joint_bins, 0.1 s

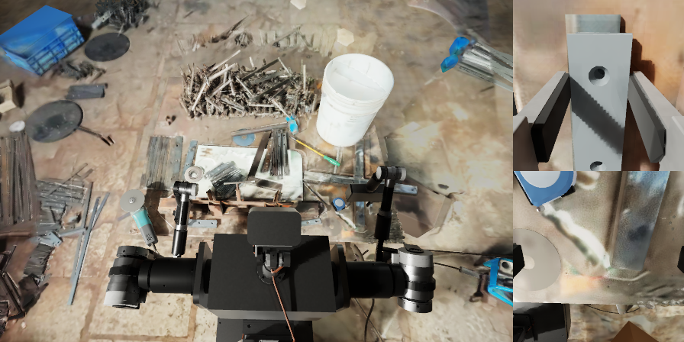R joints 121 -74 -85 -105 15 136 -2, 400 -412 130, 1 0 -100, 1 -100 0, 82. L joints -90 -101 103 -118 15 127 -96, 342 381 28, -12 5 -99, 99 0 -12, 30. Camera -158 24 1364, 51 2 -86, 2 -100 -1

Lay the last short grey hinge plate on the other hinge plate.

128 128 128 128 128 128 128 254 129 128 128 127 128 127 127 142
